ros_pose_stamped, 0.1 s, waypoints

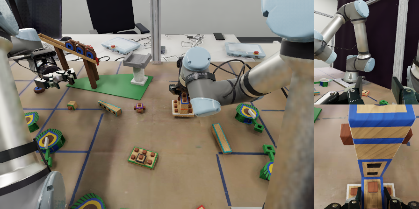R 558 -138 89, 53 -1 -85, -2 -100 0, 32. L 427 294 242, -68 -72 17, -72 69 8, 46. Camera -67 -31 587, 74 2 -67, 2 -100 -1
right_pose: {position: {x: 0.5580, y: -0.1378, z: 0.0887}, orientation: {x: 0.962, y: -0.010, z: 0.274, w: 0.002}}
right_gripper: {position: 0.0320}
left_pose: {position: {x: 0.4273, y: 0.2935, z: 0.2420}, orientation: {x: 0.279, y: -0.581, z: 0.275, w: 0.714}}
left_gripper: {position: 0.0462}

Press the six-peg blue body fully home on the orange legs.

right_pose: {position: {x: 0.5580, y: -0.1379, z: 0.0868}, orientation: {x: 0.962, y: -0.009, z: 0.273, w: 0.001}}
right_gripper: {position: 0.0002}
left_pose: {position: {x: 0.4276, y: 0.2944, z: 0.2416}, orientation: {x: 0.277, y: -0.579, z: 0.275, w: 0.716}}
left_gripper: {position: 0.0460}
